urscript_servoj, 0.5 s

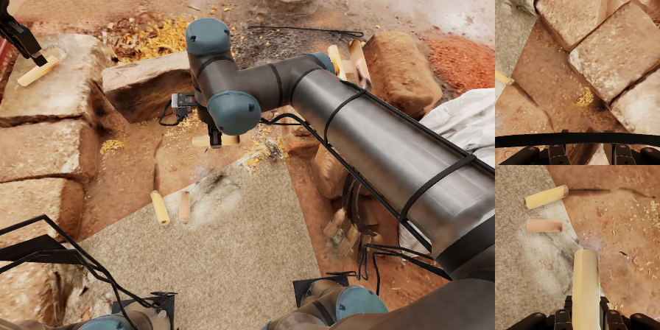R joints 106 -85 104 -109 -89 106, 454 25 282, 1 2 -100, 100 1 1, 30. L joints 96 -69 61 -82 -90 44, 624 446 431, 0 0 -100, 61 79 0, 42. Camera 83 2 841, 45 -9 -89, -10 -99 5
servoj([1.8492, -1.4791, 1.8079, -1.9095, -1.5491, 1.8444]) # right
rq_move(167) # right
servoj([1.6740, -1.1998, 1.0726, -1.4380, -1.5720, 0.7637]) # left
rq_move(132) # left

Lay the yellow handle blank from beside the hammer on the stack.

servoj([1.5020, -1.4815, 1.5498, -1.6481, -1.5390, 1.5353]) # right
rq_move(255) # right
